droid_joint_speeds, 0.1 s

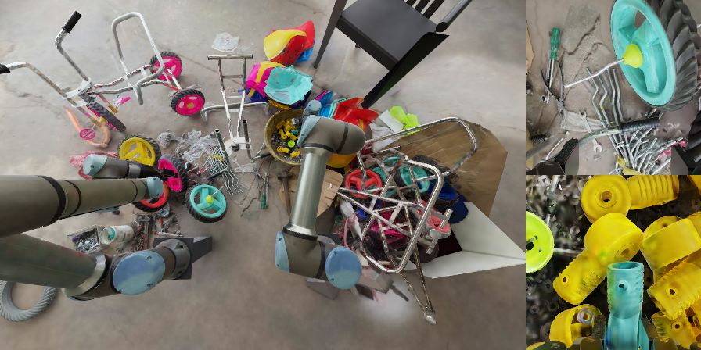R joints 75 -5 62 -148 -86 67, 754 -341 77, 4 8 -100, 99 16 6, 28. L joints 98 -66 143 -167 -116 1, 355 370 403, 6 -43 -90, -11 90 -43, 70. Camera 147 -62 1290, 23 -1 -97, -2 -100 1

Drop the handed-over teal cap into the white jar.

[0.01, -0.52, 0.59, -0.04, 0.03, 0.00, 1.00, 0.00, 0.00, 0.00, 0.00, 0.00, 0.00, 0.20]
